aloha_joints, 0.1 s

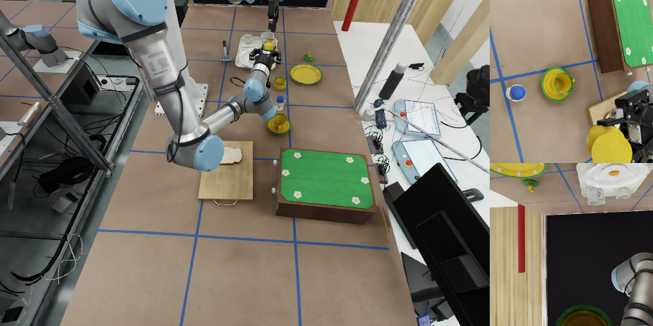R joints 37 -60 85 20 105 -154, 460 -56 373, 20 98 0, -98 20 0, 52. L joints -51 -139 -105 -99 -142 -64, 471 15 418, -5 -55 -83, -23 -81 55, 74. Camera 400 -1124 1003, -2 57 -82, 100 5 0
[-0.898, -2.419, -1.829, -1.736, -2.471, -1.123, 0.85, 0.652, -1.048, 1.484, 0.351, 1.831, -2.685, 0.60]

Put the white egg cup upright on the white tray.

[-0.773, -2.183, -1.952, -1.921, -2.120, -0.981, 0.85, 0.682, -1.126, 1.544, 0.374, 1.853, -2.663, 0.15]
